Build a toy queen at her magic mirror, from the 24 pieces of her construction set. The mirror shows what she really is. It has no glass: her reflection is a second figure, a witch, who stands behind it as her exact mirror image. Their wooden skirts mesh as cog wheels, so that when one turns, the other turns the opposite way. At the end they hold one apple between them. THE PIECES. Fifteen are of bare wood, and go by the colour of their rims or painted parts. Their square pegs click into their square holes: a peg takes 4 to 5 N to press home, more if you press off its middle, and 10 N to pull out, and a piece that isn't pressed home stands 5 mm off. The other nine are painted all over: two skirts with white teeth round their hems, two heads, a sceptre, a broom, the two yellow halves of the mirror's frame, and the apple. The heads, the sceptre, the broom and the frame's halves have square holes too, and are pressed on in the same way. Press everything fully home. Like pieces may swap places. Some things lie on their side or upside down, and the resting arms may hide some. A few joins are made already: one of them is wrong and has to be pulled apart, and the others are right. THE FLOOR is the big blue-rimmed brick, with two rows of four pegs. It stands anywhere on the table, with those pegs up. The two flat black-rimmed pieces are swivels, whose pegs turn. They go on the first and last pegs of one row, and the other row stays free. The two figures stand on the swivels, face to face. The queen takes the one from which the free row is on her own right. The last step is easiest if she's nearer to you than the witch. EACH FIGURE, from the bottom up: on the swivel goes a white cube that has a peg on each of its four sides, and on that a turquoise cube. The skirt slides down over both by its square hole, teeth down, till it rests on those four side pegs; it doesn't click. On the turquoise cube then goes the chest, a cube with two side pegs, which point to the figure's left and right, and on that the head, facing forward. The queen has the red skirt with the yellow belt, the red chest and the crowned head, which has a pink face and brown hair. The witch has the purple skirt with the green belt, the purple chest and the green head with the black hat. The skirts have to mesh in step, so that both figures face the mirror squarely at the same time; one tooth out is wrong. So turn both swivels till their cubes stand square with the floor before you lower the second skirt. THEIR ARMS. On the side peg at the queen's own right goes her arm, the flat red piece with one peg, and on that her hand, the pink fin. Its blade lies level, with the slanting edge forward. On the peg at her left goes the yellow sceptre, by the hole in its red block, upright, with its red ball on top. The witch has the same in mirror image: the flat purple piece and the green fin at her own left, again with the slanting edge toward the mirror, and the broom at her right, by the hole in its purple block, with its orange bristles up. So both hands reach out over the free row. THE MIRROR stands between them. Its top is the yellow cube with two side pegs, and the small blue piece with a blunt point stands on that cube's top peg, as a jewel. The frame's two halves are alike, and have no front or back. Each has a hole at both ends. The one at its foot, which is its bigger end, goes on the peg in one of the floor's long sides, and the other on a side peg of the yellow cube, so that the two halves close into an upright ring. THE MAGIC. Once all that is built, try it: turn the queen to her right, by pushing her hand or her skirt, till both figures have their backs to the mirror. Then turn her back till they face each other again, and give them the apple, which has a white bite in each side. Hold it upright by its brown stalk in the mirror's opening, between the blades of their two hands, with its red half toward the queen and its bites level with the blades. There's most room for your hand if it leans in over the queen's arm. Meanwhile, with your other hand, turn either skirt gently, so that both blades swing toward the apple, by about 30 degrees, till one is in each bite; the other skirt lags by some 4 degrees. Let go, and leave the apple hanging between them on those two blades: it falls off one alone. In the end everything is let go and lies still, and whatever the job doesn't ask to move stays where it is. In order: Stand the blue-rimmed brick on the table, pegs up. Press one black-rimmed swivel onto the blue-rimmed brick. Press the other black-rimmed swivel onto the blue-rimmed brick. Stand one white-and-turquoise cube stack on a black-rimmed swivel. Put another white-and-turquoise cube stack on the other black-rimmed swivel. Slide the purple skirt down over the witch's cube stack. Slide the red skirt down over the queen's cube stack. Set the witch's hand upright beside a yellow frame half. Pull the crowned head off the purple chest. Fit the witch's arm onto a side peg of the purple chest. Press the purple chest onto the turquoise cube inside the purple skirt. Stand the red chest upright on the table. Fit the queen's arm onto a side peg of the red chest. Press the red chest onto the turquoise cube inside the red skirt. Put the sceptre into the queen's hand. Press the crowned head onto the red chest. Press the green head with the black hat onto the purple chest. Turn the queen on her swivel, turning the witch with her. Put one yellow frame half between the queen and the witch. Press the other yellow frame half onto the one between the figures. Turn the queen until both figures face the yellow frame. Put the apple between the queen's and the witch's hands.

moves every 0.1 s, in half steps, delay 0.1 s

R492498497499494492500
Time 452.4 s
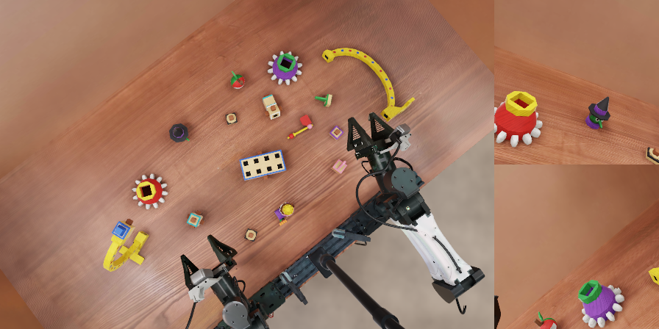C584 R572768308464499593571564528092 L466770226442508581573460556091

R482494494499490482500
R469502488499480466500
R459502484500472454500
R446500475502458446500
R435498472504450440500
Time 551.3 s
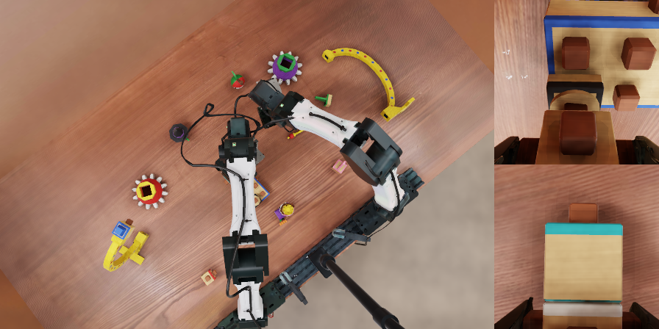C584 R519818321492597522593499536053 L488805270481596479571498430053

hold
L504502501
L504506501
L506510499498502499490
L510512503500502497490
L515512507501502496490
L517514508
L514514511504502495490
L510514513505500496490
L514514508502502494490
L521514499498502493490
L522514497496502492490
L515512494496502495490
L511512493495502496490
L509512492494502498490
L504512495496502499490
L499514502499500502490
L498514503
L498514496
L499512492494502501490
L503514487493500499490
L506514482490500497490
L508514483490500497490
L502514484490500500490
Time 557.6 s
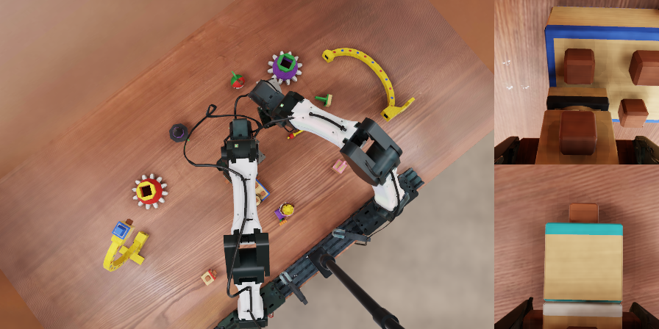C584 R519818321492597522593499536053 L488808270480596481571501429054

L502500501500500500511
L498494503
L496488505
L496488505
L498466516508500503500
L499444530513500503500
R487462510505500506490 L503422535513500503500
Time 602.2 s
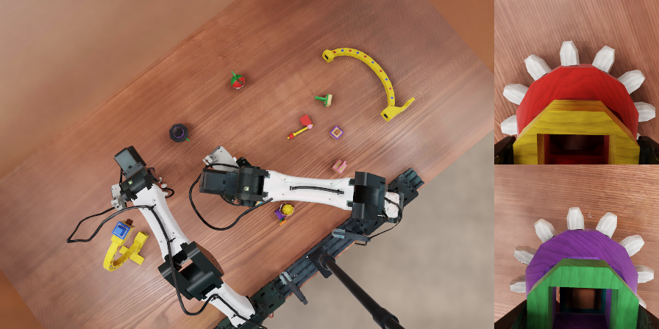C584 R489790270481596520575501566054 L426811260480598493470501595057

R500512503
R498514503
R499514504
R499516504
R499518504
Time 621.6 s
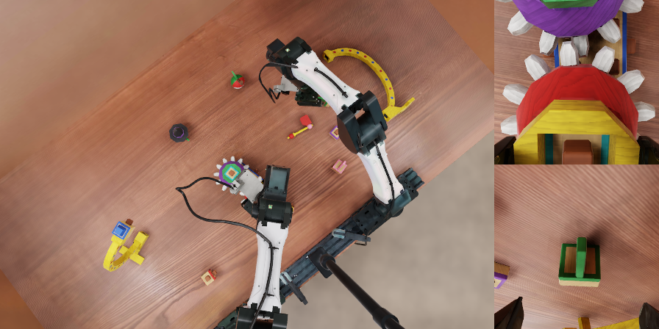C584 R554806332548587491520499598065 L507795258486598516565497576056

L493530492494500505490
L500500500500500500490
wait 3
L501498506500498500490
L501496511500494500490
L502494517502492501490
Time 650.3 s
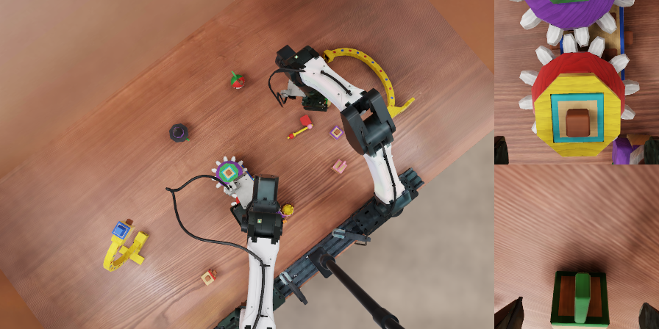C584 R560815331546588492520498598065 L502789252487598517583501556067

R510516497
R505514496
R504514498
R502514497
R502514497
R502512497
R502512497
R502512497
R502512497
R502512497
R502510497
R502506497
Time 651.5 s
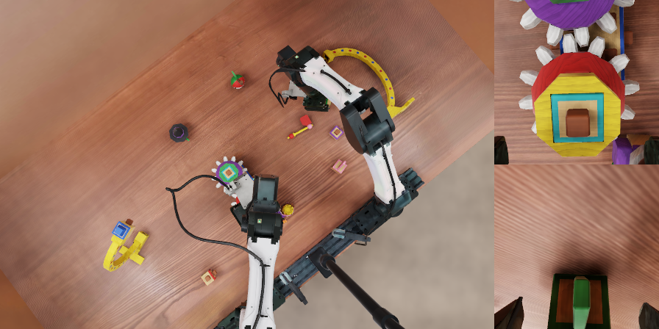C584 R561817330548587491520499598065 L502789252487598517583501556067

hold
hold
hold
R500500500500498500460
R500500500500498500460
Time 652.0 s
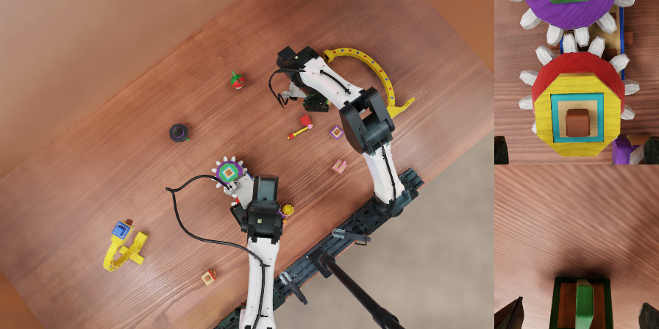C584 R561817330548587491520499598043 L502789252487598517583501556067

R500500500500500500460
R499500502500500500470
R499500502500500500471
R499500502500500500471
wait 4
R490470513506500505490
R482442524513500510490
R485438519512504517490
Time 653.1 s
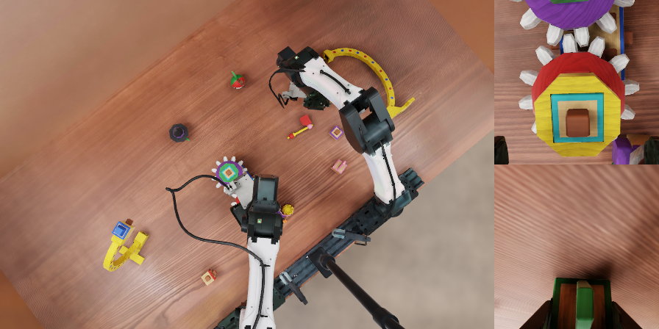C584 R561816330548587491520499598031 L502789252487598517583501556067

R489440511511508521490
R488444509512516537490
R484450508512522550490
R475462509514526567490
R467470510514526577490
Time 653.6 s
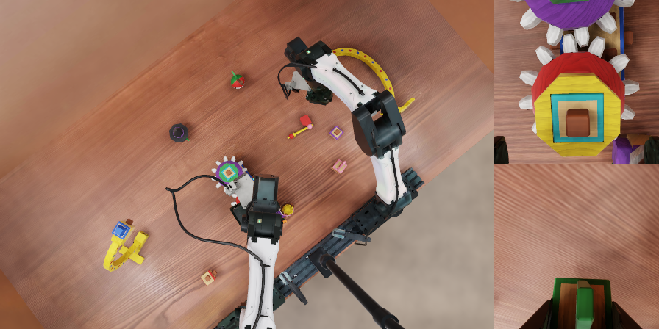C584 R560812334529595495530496595031 L502789252487598517583501556067

R460474509513522584490
R454472507515518588490
R451472505517512589490
R449468504518508590490
R448466505520500589490
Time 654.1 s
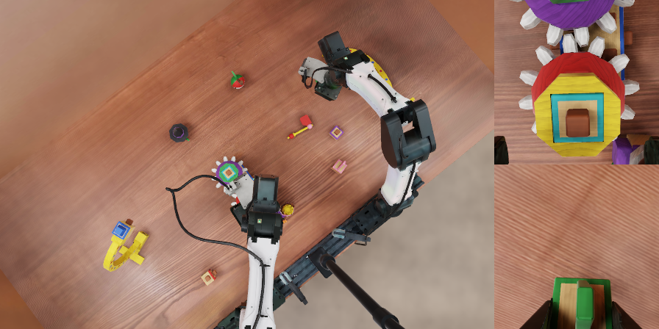C584 R556815341478597512546499589031 L502789252487598517583501556067

R448464502522496588490
R450476496522490583490
R453486489517486579490
R458486485516482571490
R462490483515480562490
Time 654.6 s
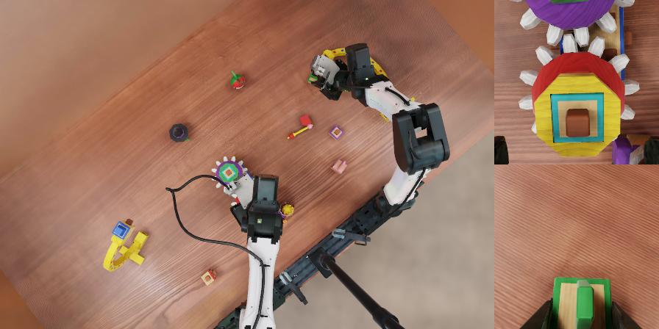C584 R549815348436569533544498590031 L502789252487598517583501556067

R469506471506480548490
R475512470501482538490
R481514472496486528490
R486516476495490519490
R490508480495492514490
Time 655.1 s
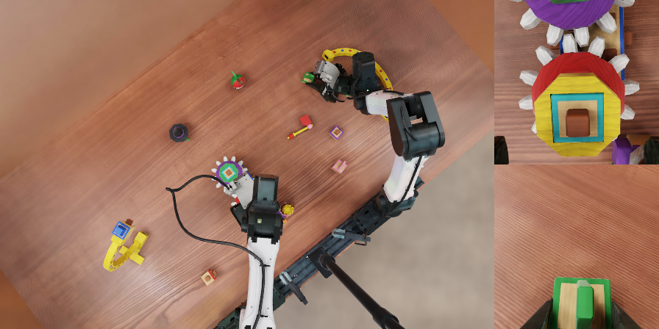C584 R546820347421553532537499593031 L502789252487598517583501556067

R491504483494494511490
R494504482492496507490
R494504482492496507490
R495500484494498505490
R494498485494498505490
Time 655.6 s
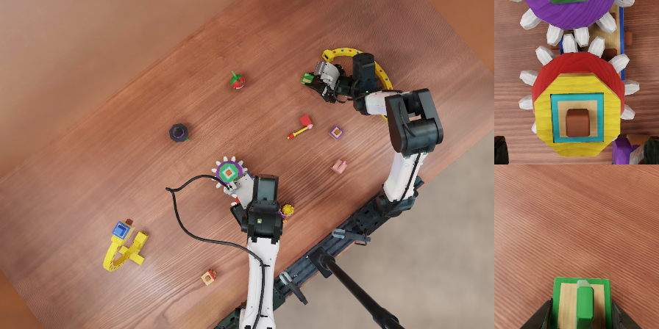C584 R546820347420550532536499593031 L502789252487598517583501556067

R495498484494498505490
R495498484494498505490
R494498485494498505490
R494498485494498505490
R495498484494498505490
R494498485494498505490
R494498485494496505490
R494498485494496505490
R494498485494496505490
R494498485494496505490
R494498485494496505490
R494498485494496505490
R494498485494496505490
R494498485495498504490
R494498488
R496498492
R499498494
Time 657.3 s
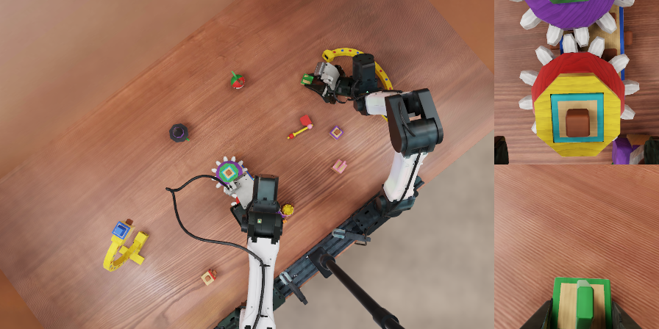C584 R545820346419550530536501593031 L502789252487598517583501556067

R499498494
R499498494
R501498496
R501498496
R499498494
R499498494
R499498494
R501498496
R501498496499500502514 L482470506508494499500
R501498496499500502514 L466440514517488498500
R508482496503500502512 L436422504518476499500
R516462502509500502500 L413422491516468499500
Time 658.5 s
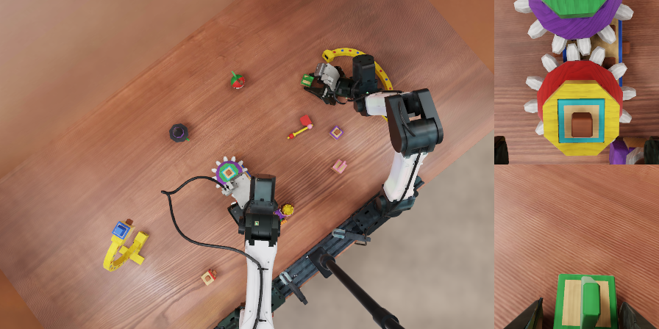C584 R546821345419550529536503593043 L498782254486596522579497561067

R536448495509498502500 L389434477510460500500
R556436493510498500500 L375442471509456502500
R557422479512494497500 L375454469509456502500
R550416465514488495500 L382462469509458502500
R517410442513476490500 L407480473504466501500
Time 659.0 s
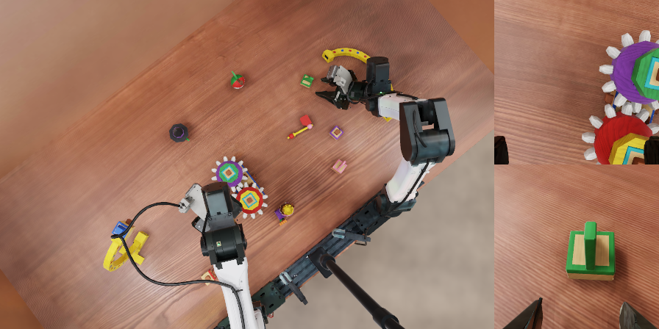C584 R556815338420555525537512592043 L472770249478595524557492582067

R494410429512468484500 L428492479502474501500
R465412415511460476500 L461502488498486499500
R444414409515456468500 L481506495497492500500
R436422402517452462500 L495522494492498497500
R441428401518454458500 L499536489488498496500
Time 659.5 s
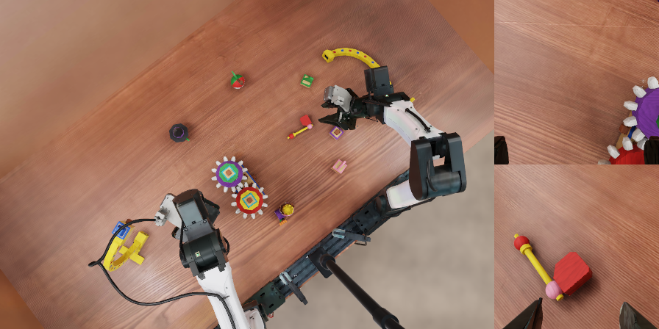C584 R551803312428569496515521597043 L464768246475594524548490587067

R444436396520456455519 L499536489488498496500
R447440393523458454519 L499536489488498496500
R448440394527462455509 L499536489488498496500
R448440394529464456500 L499536489488498496500
R448446394533466457500 L499534489488498496500
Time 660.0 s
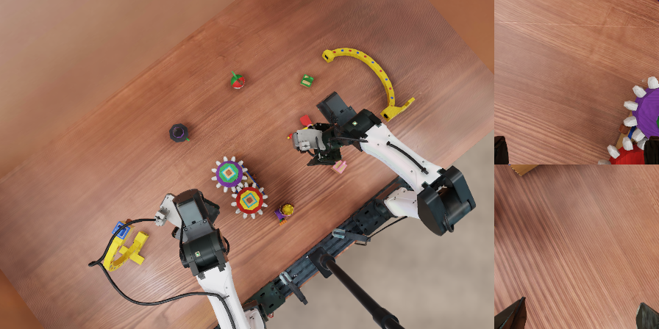C584 R540795280461588475483520597062 L464768246475594524548491587067

R445454394535466459500 L499534489488498496500
R446454397543468465500 L497528490490498497500
R443458400545470472500 L497522490492498497500
R451466419543476483500 L497522490492498497500
R452472438541482494500 L497522490492498497500
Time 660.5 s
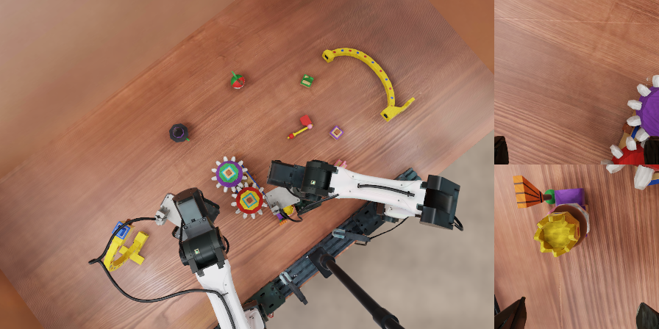C584 R532789252495599485455511588062 L464770246476595522547492588067

R468486470531492499500 L500522490492498497500
R475496490523496503500 L500522490492498497500
R481492505516500505500 L501518493494500498500
R481486508512500507500 L499514494
R485486506508500509500 L499514494
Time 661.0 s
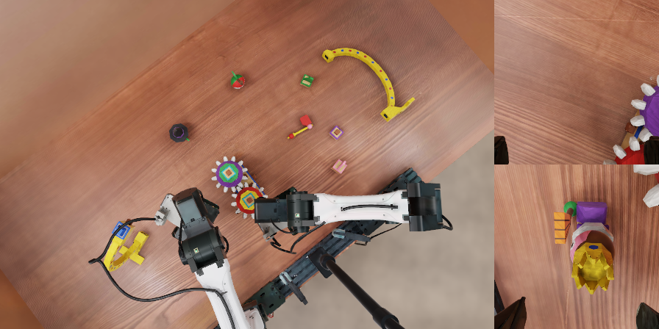C584 R530791247502600496451505587062 L464771245476595521547493588067

R489486507507500508500 L499512494
R491486505507500508500 L499512494
R491486505507500508500 L499512494
R489486504507498508500 L499512494
R490486503505498506500 L499512494
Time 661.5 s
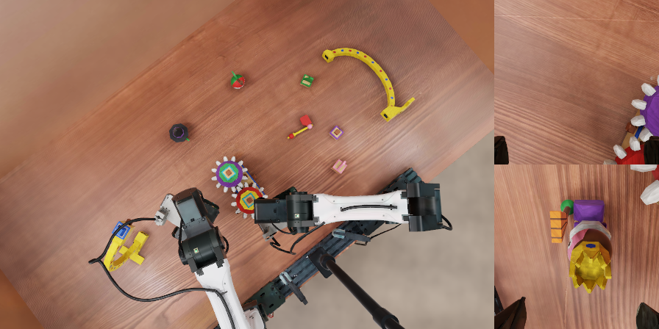C584 R530791247502600497451504587062 L464771245477595520547493588067

R490486503505498506500 L501510496
R489486504505498506500 L501508498
R489486504505498506500 L501504498
R489486504505498506500
R489486504504498508500
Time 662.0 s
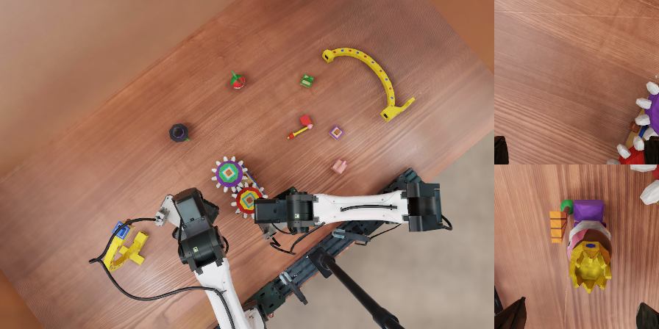C584 R530791247502600497451503587062 L464772245477595519547494588067

R489486504504498508500
R490486503504498508500
R490486503505498506500
R490486503505498506500
R490486503504498508500
R489486501504498508500
R490486503504498508500
R490486503502500507500
R490486503502500507500
R490486503502500507500
R490486503502500507500
R490486503504498508500
R489486501504498508500
R490486503502500507500
R490486503502500507500
R490486503502500507500
R496514505503500502500
R504544505504502498500
R505562506
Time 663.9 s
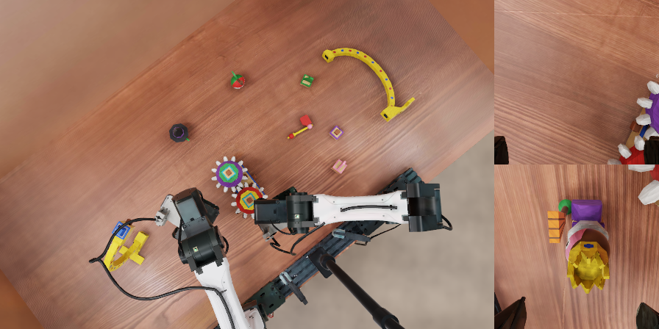C584 R530793247501600498451503587062 L464773245477596519547494588067

R505568509504502498500
R499554507
R501540508
R499522507
R499510507
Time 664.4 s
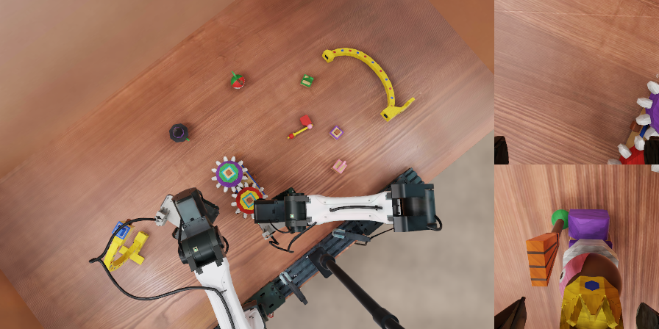C584 R531804247503600498451503587062 L464773245477596519547494588067

R492498507504500505500
R488492509504500508500
R488492509504500508500
R489494507504500508500
R489494507502500507500
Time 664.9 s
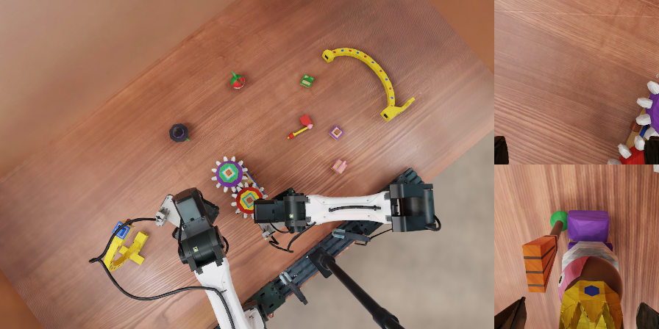C584 R530804247502600498451503587062 L464773245477596519547494588067

R492494507504500505500
R494492508504500505500
R494492508504500505500
R494494508504500505500
R494494508504500505500
R494494508504500505500
R494494508504500505500
R494492508504500505500
R494494505504500505500
R495494504
R496494502
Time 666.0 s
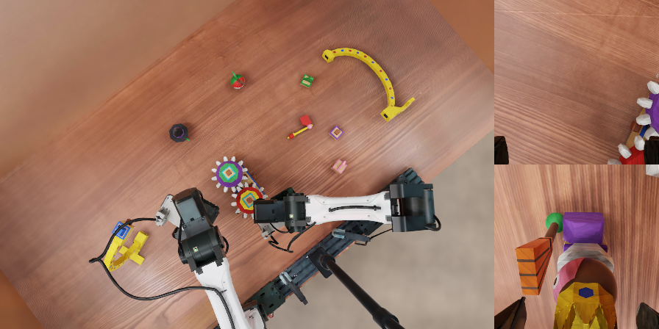C584 R530804248501600499451502587062 L464773245477596519547494588067

R498494503
R498494503
R496494502
R496494502
R496494502
R498494503
R498494503
R499494502
R499494502
R499494502
R499494502
R499494502
hold
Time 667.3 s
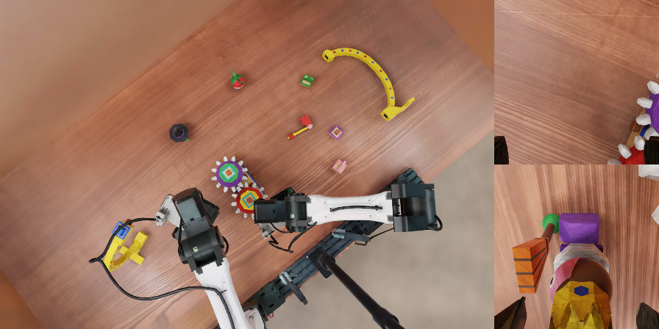C584 R529803248500600499451500587062 L464773245477596519547494588067

hold
R500498500499500502460
R500498500499500502460
R501500498500500500460
R500500497500500500472
